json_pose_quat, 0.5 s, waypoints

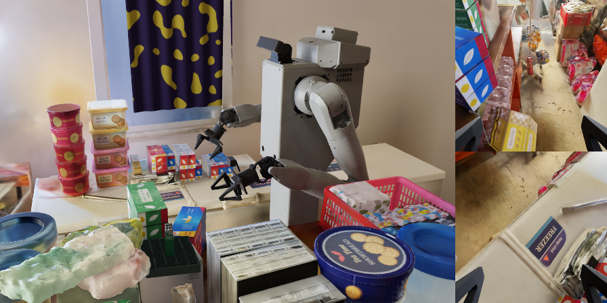R 323 -351 56, 66 16 -74, 62 -67 40, 89. L 451 240 123, 94 -2 -35, -2 -100 0, 89. Camera 926 1636 820, -32 -88 -34, -94 34 0
{"right": {"position": [0.323, -0.351, 0.056], "rotation": [0.071, 0.843, 0.397, 0.355], "gripper": 0.089}, "left": {"position": [0.451, 0.240, 0.123], "rotation": [0.004, 0.821, -0.007, 0.571], "gripper": 0.089}}

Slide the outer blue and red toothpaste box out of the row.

{"right": {"position": [0.214, -0.430, 0.003], "rotation": [0.027, 0.780, 0.609, 0.142]}, "left": {"position": [0.452, 0.238, 0.124]}}
